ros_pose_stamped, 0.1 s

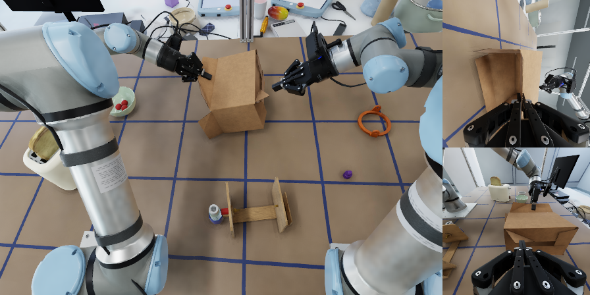R 548 -95 187, 2 82 -58, 100 -3 0, 1. L 637 133 146, -19 -89 -41, -2 -42 91, 3. Camera 1 -2 775, 49 10 -87, 6 -100 -8
right_pose: {position: {x: 0.5481, y: -0.0950, z: 0.1874}, orientation: {x: -0.638, y: -0.618, z: -0.330, w: 0.321}}
right_gripper: {position: 0.0008}
left_pose: {position: {x: 0.6371, y: 0.1330, z: 0.1459}, orientation: {x: 0.838, y: -0.060, z: -0.077, w: 0.536}}
left_gripper: {position: 0.0035}

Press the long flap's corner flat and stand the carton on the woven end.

right_pose: {position: {x: 0.5496, y: -0.0751, z: 0.1909}, orientation: {x: -0.637, y: -0.618, z: -0.331, w: 0.320}}
right_gripper: {position: 0.0005}
left_pose: {position: {x: 0.6373, y: 0.1329, z: 0.1461}, orientation: {x: 0.838, y: -0.060, z: -0.076, w: 0.537}}
left_gripper: {position: 0.0000}
